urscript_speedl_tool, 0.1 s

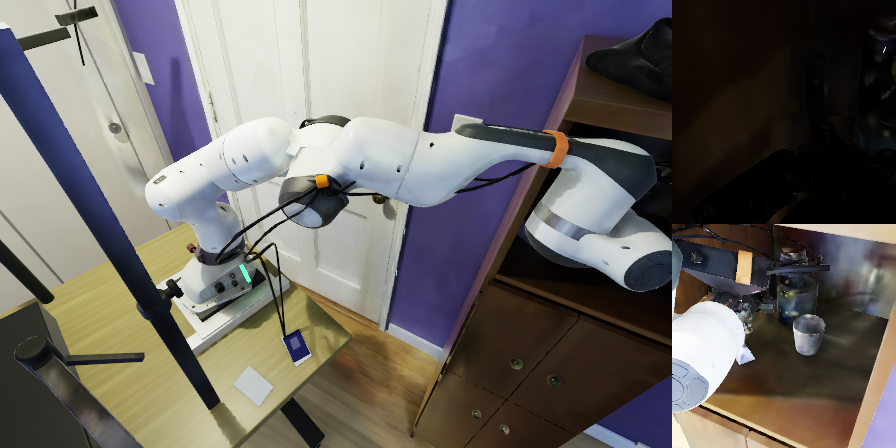R 488 422 606, 20 24 95, 96 14 -24, 5. Camera 811, 0 67 74, 100 0 0

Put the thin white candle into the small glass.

speedl(in_tool([0.083, 0.020, -0.057, -0.13, 0.32, 0.03]), a=5)
rq_move(255)
